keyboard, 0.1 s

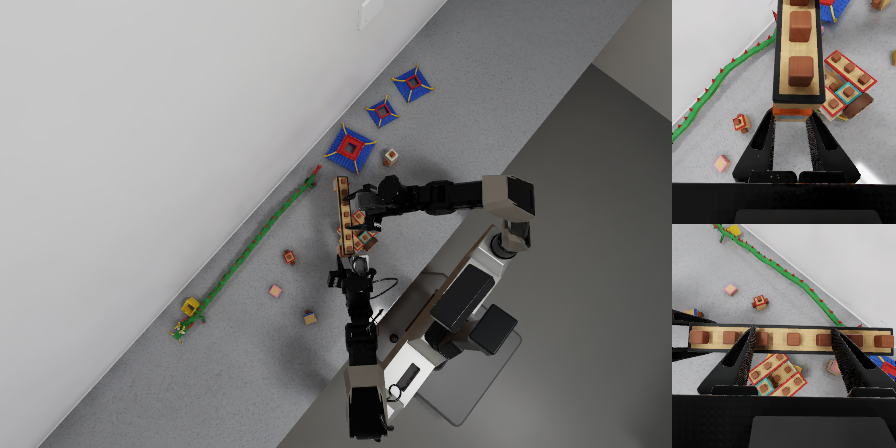R 30 1053 210, -85 52 -8, -8 2 100, 77. L 19 1111 95, -24 56 79, 95 28 9, 31. Camera 1303, 0 99 17, 100 0 0

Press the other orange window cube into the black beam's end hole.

R> x41 L> a2 w1 x31
